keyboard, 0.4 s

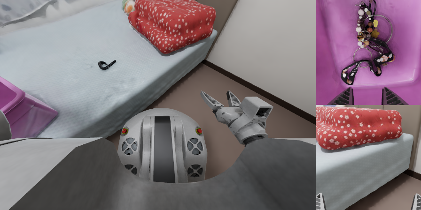R 282 361 252, 0 34 94, 100 -1 0, 119. L -795 339 214, -28 94 19, -53 1 -85, 38. Base. Head 0 62. Camera 482, 0 89 46, 100 0 0

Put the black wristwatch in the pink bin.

L> d44 r71 w23 i2 e5 j1
